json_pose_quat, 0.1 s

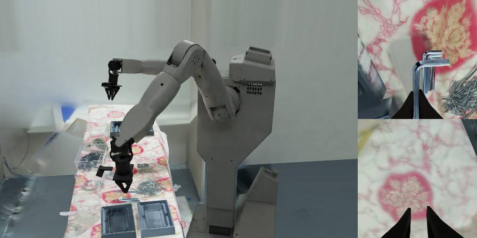R 752 -253 127, 12 19 -97, 98 -15 9, 18. L 319 712 65, 3 -15 -99, 16 -98 15, 6. Base. Head 22 56. Camera -176 2013 866, 20 -92 -34, -98 -21 0
{"right": {"position": [0.752, -0.253, 0.127], "rotation": [0.035, -0.752, -0.650, -0.106], "gripper": 0.018}, "left": {"position": [0.319, 0.712, 0.065], "rotation": [0.076, 0.994, 0.080, 0.007], "gripper": 0.006}, "base": [0.000, 0.000, 0.000], "head": [0.380, 0.983]}

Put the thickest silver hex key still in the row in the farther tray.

{"right": {"position": [0.752, -0.253, 0.128], "rotation": [0.035, -0.752, -0.650, -0.105]}, "left": {"position": [0.318, 0.709, 0.067], "rotation": [0.077, 0.994, 0.079, 0.008], "gripper": 0.002}}
